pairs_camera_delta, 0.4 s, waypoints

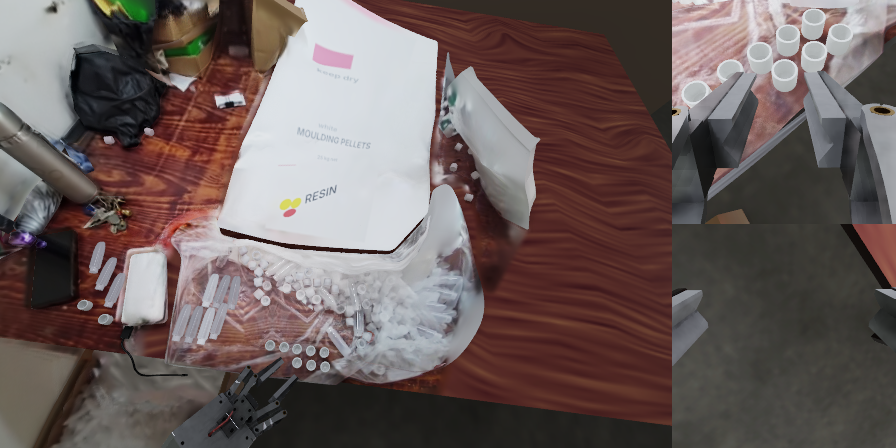R 317 415 386, -8 19 98, 74 -65 18, 83. L -98 277 536, 45 -12 88, 71 66 -27, 28. Camera 651, 9 -47 -88

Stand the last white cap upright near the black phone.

L: position x=+15 y=+0 z=+26 rotation rx=-0.3 ry=+0.1 rz=+0.0 grip=-1
